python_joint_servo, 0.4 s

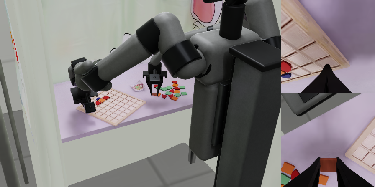R joints -53 25 -68 -82 -23 -14 -74, 420 -14 61, -17 9 -98, 51 86 -1, 24. L joints -36 37 -37 -71 -115 -53 -12, 539 274 18, 36 -3 -93, 9 100 0, 0. Camera -724 656 867, 76 -40 -52, -46 -89 0
right.servo_j([-0.926, 0.444, -1.190, -1.433, -0.410, -0.237, -1.295])
right.gripper.move(0.024)
left.servo_j([-0.632, 0.650, -0.648, -1.239, -1.999, -0.917, -0.215])
left.gripper.move(0.000)

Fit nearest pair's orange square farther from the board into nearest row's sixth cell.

right.servo_j([-0.884, 0.314, -1.172, -1.416, -0.328, 0.119, -1.321])
right.gripper.move(0.019)
left.servo_j([-0.634, 0.645, -0.649, -1.229, -2.004, -0.925, -0.209])
